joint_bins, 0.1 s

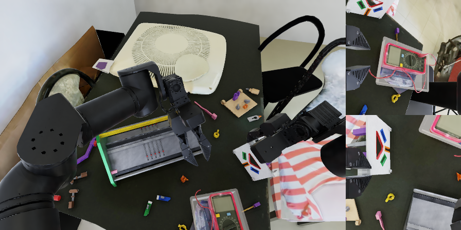R joints -61 -76 62 -142 13 40 82, 407 -230 162, 28 6 -96, 86 42 28, 12. L joints -99 16 -113 -65 46 -38 -84, 368 -37 178, -51 -32 -80, -26 94 -21, 30. Camera 142 78 750, 57 -8 -82, -13 -99 0

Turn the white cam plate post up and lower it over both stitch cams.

130 125 130 122 137 121 126 0 128 131 128 125 135 138 131 72
